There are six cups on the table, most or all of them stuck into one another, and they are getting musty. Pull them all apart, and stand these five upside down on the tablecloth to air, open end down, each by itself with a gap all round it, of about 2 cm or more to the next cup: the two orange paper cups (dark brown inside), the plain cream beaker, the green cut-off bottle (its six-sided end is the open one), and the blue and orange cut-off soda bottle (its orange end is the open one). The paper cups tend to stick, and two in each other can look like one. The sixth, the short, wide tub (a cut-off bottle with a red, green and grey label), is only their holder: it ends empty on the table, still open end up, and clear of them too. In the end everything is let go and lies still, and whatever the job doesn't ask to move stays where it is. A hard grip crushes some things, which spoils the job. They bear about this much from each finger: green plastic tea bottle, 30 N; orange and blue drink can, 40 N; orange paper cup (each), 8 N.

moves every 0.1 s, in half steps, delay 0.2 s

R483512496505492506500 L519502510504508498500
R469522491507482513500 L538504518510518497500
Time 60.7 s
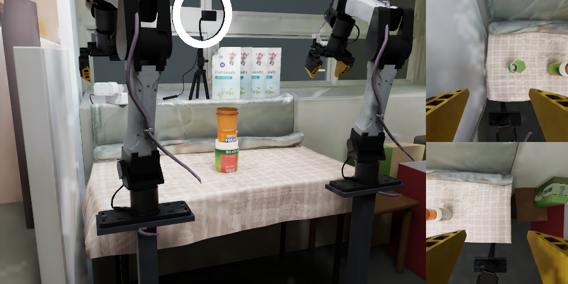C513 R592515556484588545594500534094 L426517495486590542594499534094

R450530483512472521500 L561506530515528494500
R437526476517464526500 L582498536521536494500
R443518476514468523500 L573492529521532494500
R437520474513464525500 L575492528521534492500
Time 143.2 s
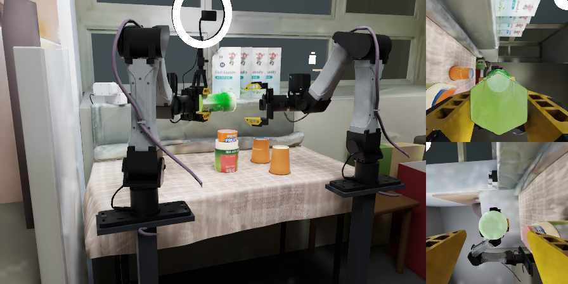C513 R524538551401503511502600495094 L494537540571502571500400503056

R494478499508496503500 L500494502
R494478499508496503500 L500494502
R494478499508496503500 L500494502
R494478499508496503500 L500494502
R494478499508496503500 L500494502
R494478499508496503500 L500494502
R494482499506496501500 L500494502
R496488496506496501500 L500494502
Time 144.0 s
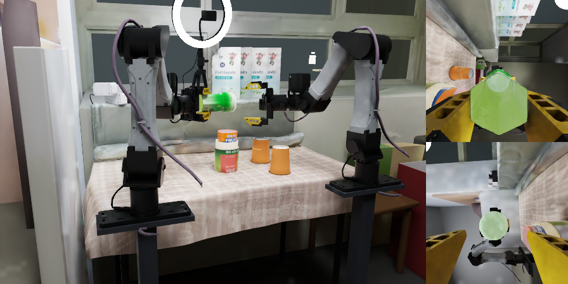C513 R524537551401502511502600496094 L494537540571502571500400503056

R498492496 L500494502
R500496496 L500494502
R500496496 L500494502
R479496490 L500494502
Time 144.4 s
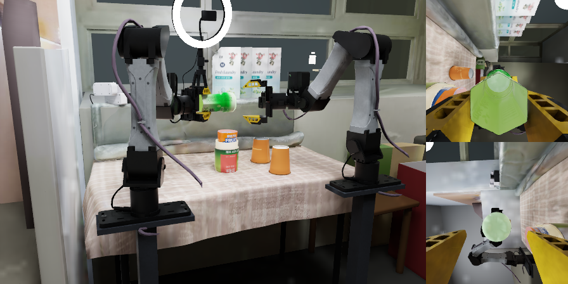C513 R523536551401502511501600497094 L494537540571502571500400503056

R460494486 L500494502
R438496482 L500494500
R429500489502506500500 L500496500
R439504496500508498500
R456504505500510498500
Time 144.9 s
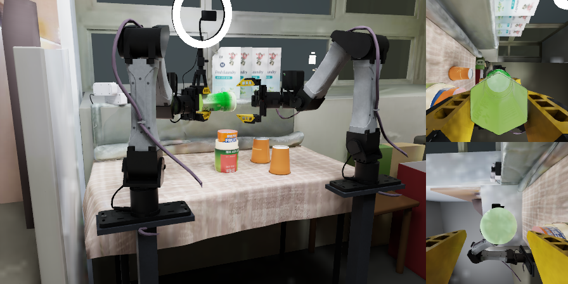C513 R516535547400501505501600498094 L494537541571502571500400503056

R477504514500512498500
R489506513500510498500
R497508512500506498500
R499508510
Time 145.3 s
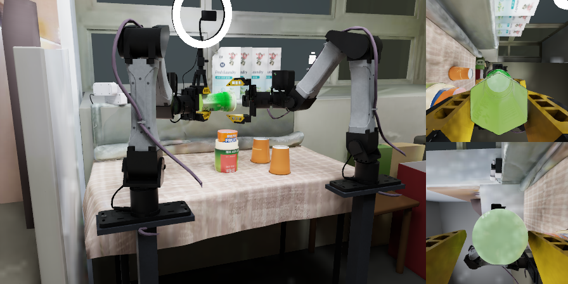C513 R509535545400501508501600499094 L494537541571502571500400503056

R499508508500504498470
R499506508500504498470
R499506508500504498486
R499502506
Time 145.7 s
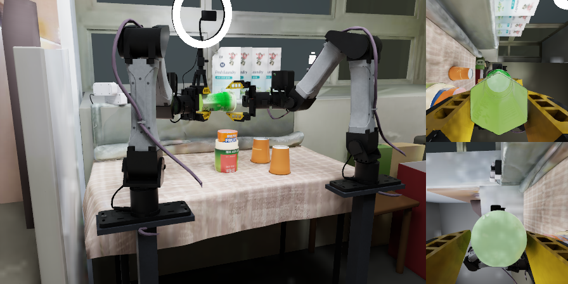C513 R509535546400501508501600498072 L494536541571502571500400503056

R499502506
R499502506
R499502506 L500502498500500500538
R499502506 L500502498500500500538
L500502498500500500519
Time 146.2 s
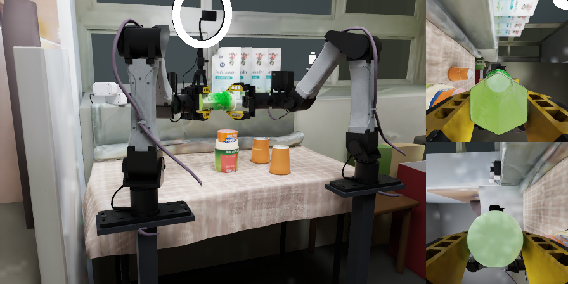C513 R508535546400501509501600498066 L494536541571502571500400502074

hold
hold
hold
R512504497 L475492489502498500500
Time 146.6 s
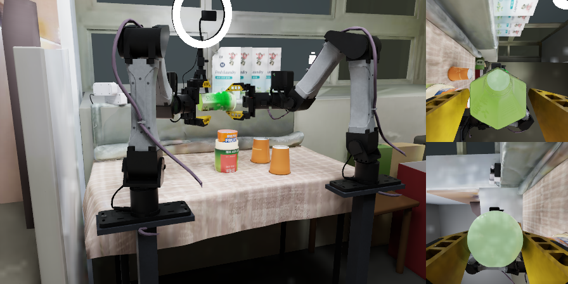C513 R508535547401502510502600499066 L494536541571502571500400502092

R522510496498500498500 L450480479506498499500
R544514499499500492500 L457488470505498506500
R566518501499500488500 L468506467499498512500
R589512509506498479500 L513528472495500525500
R598508512513496472500 L538530480495500533500
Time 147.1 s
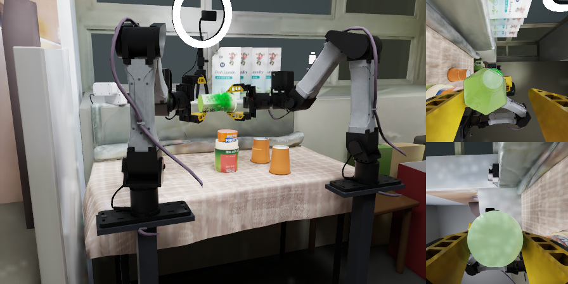C513 R510537547401505511504600497066 L490533538571501571501400500093

R583494503520492478500 L543526489502498534500
R577472506530488483500 L534510498508498537500
R576464514534486480500 L517498510510494539500
R572462517534488482500 L508486515512494537500
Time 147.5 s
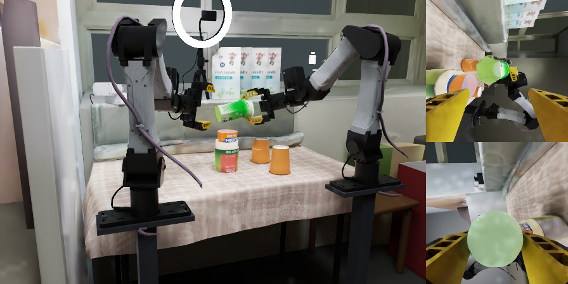C513 R525543551404524512523597492066 L497541533573518566515402509093

R572460519540486482500 L508480515514494539500
R576464518538486480500 L508486515512494541500
R573466521538486482500 L508486515512496537500
R569470525542486478500 L508486515511496543500
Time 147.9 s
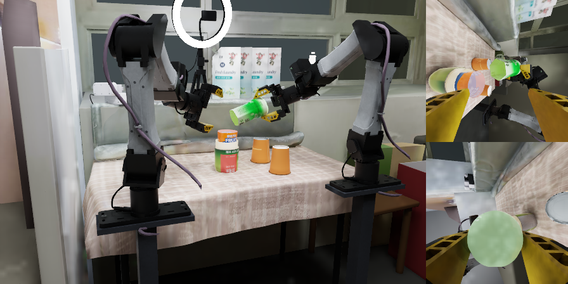C513 R538542554409540511540592497066 L500543533569533564533407512093

R567480523539486472500 L509490513509496547500
R569496527538488464500 L512488515510498553500
R569510529538490458500 L508488517510498555500
R571518529535492454500 L500490522510496557500
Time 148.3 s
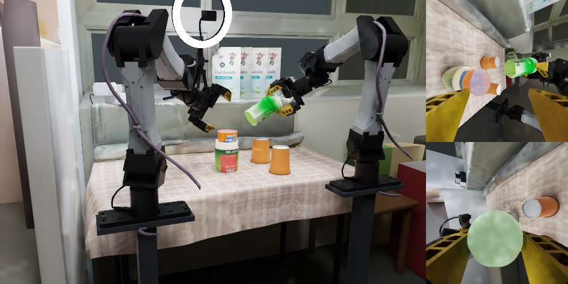C513 R551539556417555511556583510066 L505545531561551561556418513093

R573522529533494452500 L494500523508496557500
R573524529531496453500 L488508523504494560500
R571526525527498453500 L486510524502494560500
R560530518523498451500 L486506524504496560500
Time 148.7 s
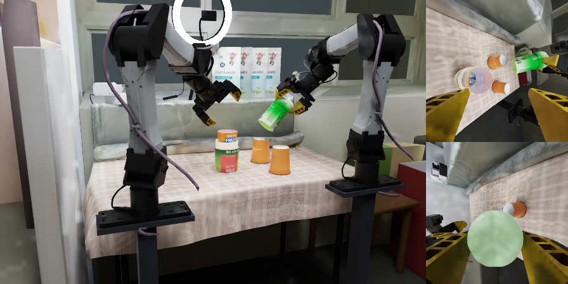C513 R559541559430569516571567522066 L507543531550564559574433510093

R550532513523500449500 L484504524504496560500
R539534506523500447500 L482504522502496560500
R530536499523500447500 L482504522502496560500
R527538493523502447500 L484504522502496560500
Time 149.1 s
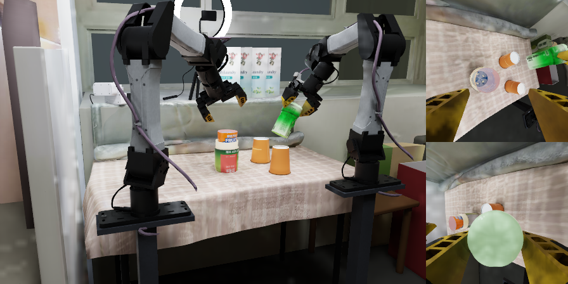C513 R568547561452584524586541531066 L508544531528578556591461509093

R531546489519504448500 L484504520504496562500
R531554491515506452500 L484516524506496554500
R532552497514508458500 L485528528505494544500
R530540495509508471500 L482528524503492532500
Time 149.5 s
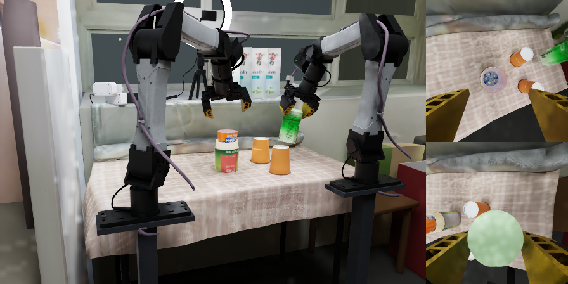C513 R568552561470590532591517537066 L509545531510584554598484507093

R524536496504508483500 L486528520502492522500
R516536496503506492500 L488522517503494514500
R510536495499504494500 L492522517503494510500
R507536491498504496500 L493528515503496510500
